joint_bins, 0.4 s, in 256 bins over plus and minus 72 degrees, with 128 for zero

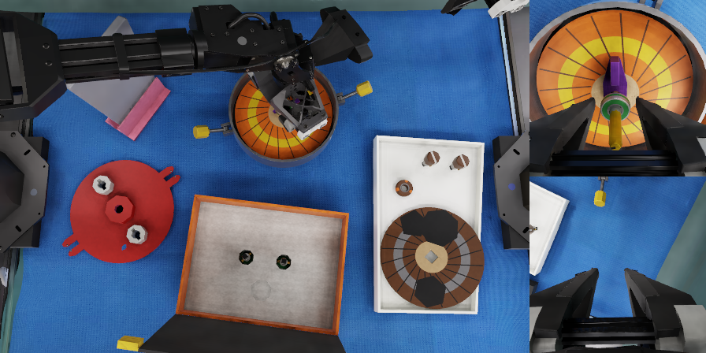R joints -51 -9 15 15 79 -79, 217 -224 244, -11 27 -96, 91 41 0, 25. L joints 15 31 -15 0 66 -20, 127 -24 84, 1 -2 -100, -83 -56 1, 39. Camera -141 -7 792, 21 2 -98, 1 -100 -2

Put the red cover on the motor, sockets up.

128 128 128 128 128 128 98 128 123 118 128 143 128 147
